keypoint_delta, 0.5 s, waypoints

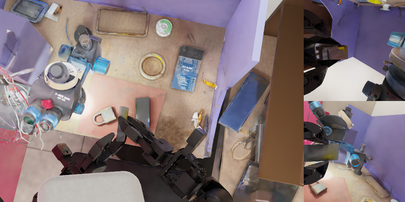R -78 1050 124, -69 22 69, 41 91 12, 43. L -95 1065 84, 62 -39 68, -41 -90 -14, 70. Camera 1254, 0 99 17, 100 0 0

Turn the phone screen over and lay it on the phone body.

R499500500518540506483462495 L501498501531563508473437488
